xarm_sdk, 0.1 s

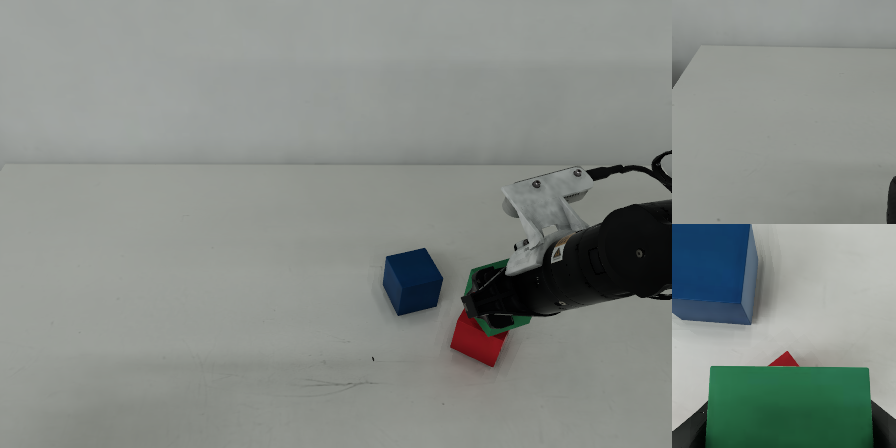R 377 -148 78, 49 19 -85, 36 -93 -1, 48. L 178 309 154, 96 8 -26, 8 -100 -1, 89. Camera 14 30 525, 72 -2 -69, -1 -100 2
right.set_servo_cartesian([376.9, -147.8, 78.2, -179.7, -31.8, 20.7])
right.set_gripper_position(462)
left.set_servo_cartesian([177.8, 309.5, 154.3, -177.1, -74.9, 1.7])
left.set_gripper_position(850)

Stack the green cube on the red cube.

right.set_servo_cartesian([379.5, -144.1, 85.0, -180.0, -33.6, 21.8])
right.set_gripper_position(45)
